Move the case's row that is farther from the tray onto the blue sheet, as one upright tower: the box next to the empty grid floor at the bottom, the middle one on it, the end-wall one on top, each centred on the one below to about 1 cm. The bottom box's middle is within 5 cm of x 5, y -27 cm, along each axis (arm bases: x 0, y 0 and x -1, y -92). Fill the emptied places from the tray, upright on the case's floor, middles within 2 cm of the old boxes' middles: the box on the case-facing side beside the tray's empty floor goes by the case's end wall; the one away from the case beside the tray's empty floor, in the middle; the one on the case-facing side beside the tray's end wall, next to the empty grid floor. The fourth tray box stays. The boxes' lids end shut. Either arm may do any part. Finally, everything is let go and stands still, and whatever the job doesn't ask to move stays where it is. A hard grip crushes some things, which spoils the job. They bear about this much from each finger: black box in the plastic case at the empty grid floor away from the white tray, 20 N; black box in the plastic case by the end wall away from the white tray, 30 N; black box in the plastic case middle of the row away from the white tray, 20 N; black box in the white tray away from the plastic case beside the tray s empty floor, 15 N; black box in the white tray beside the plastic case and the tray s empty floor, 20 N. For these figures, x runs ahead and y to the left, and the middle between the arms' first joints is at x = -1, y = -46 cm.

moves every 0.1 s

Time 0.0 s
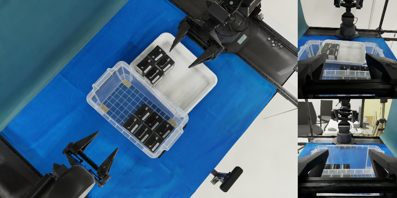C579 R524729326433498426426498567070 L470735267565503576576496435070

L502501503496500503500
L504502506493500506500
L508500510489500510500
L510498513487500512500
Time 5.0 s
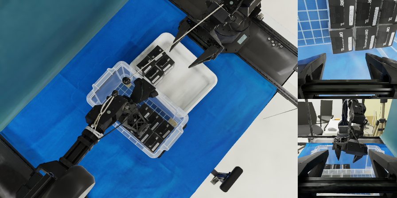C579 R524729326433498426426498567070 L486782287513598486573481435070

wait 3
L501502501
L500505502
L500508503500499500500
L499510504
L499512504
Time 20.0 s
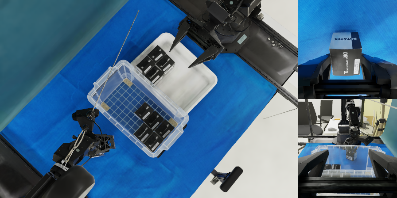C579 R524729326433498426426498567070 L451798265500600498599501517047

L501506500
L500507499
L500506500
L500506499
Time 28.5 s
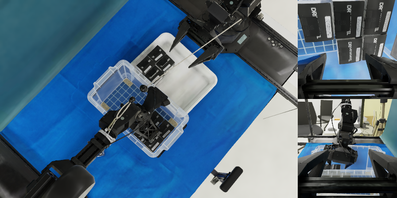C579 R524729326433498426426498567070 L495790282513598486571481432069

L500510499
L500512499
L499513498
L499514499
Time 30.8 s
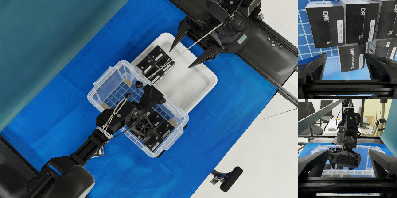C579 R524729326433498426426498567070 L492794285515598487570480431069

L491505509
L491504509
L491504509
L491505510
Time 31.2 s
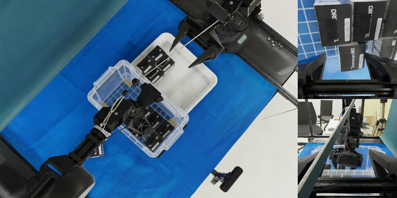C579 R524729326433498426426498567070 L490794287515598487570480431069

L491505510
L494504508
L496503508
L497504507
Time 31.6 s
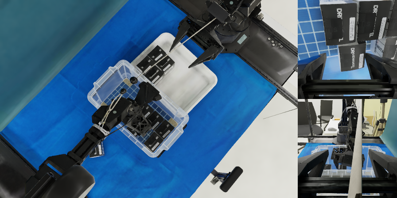C579 R524729326433498426426498567070 L489794288515598486570480431069

L497504506
L497504506
L497504505
L497504505
L497503503
L496504503
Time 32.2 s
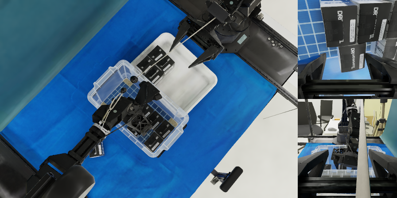C579 R524729326433498426426498567070 L489794288515598486570480431070

L496503504
L496500503
L497496503
L497494503
L497494503
L502492500
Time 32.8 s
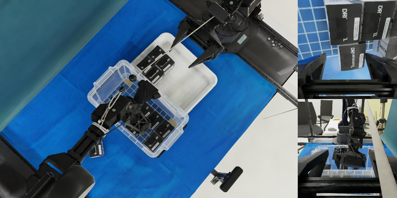C579 R524729326433498426426498567070 L488794289514598486570480432070

L504491499
L505490498
L505491497503500501500
L506490497505499503500
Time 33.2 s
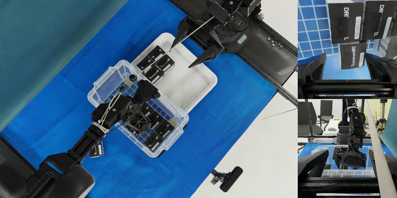C579 R524729326433498426426498567070 L487793289512598486572482433070

L508489494508499505500
L509489492510499507500
L507491493508500505500
L505493493506500505500
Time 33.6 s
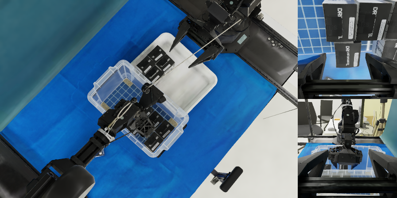C579 R524729326433498426426498567070 L489791288504600495574494433070

L502493494506499505500
L502496494505500503495
L503500494503501501495
L502503496501501500495
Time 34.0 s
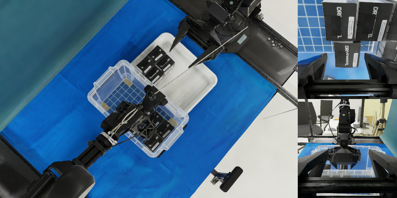C579 R524729326433498426426498567070 L489792288500600499574500433065

L502505496
L501506496
L501508495
L500510495
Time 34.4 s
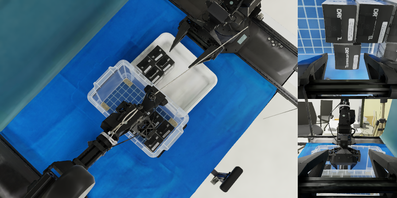C579 R524729326433498426426498567070 L489793288501600500574500433064

L501510495
L500511495
L501510495
L501510496
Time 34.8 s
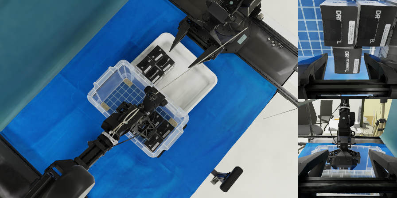C579 R524729326433498426426498567070 L489795288501600500574500433064

L501510495
L500510494
L501507495
L501504495
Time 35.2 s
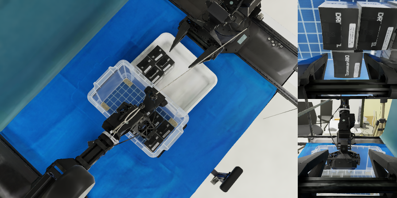C579 R524729326433498426426498567070 L489798288501600500575500433064

L501503495
L500503495
L501503494
L501503495
L501502495
L501502497
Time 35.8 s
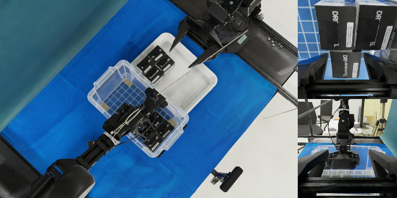C579 R524729326433498426426498567070 L490798287500600500574500433064

hold
hold
hold
L500499499500500500495
L499500499500500500495
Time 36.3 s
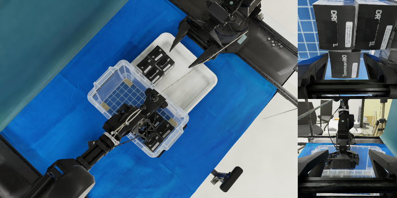C579 R524729327433498426426498567070 L490798287500600500574500433062

L500500500500500500490
L500499501500500499490
L500499501500500499490
L500499501500500500490
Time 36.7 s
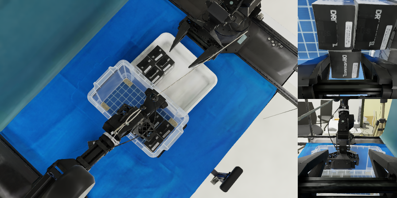C579 R524729327433498426426498567070 L490799286500600499574499433048

L500499500500500500493
L500499501501500500495
L500499500500500500495
L500499500500500500495
L502499503500500500505
L504499505
L504499505
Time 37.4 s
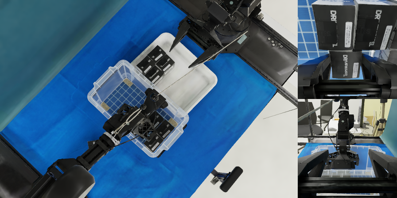C579 R524729327433498426426498567070 L490799287500600499574499433047

L504499504
L501495502
L500493500
L500484501
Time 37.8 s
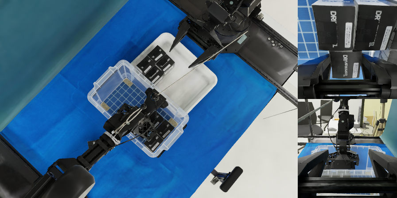C579 R524729327433498426426498567070 L490798286499600498574499433047

L502476502
L504458505
L505444506502500498500
L506434507503496498500
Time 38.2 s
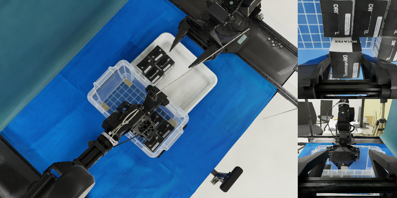C579 R524729327433498426426498567070 L490789286498600497574499433047

L506429506503493498500
L505428506502490498500
L505427506502489498500
L499427503502488498500
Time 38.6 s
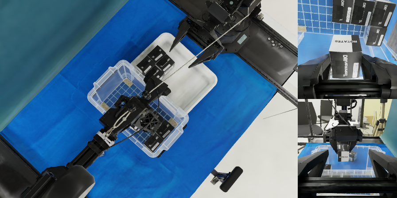C579 R524729327433498426426498567070 L491764288498600498582500443047

L494428499502487498500
L483443493502483498500
L475458489502481498500
L467475486502481498500
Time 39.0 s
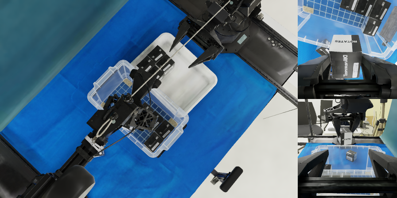C579 R524729327433498426426498567070 L486748286499600499591500458047

L463487482501482499500
L467494484501485499500
L467497483500486499500
L465499482500485500500
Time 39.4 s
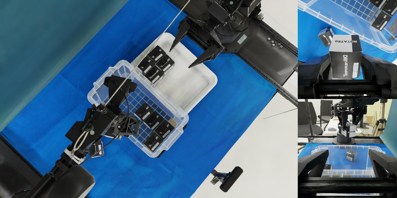C579 R524729327433498426426498567070 L474745279500600499597500476047

L465500483500485500500
L466502483500484500500
L465505483500483500500
L471505486500486500500
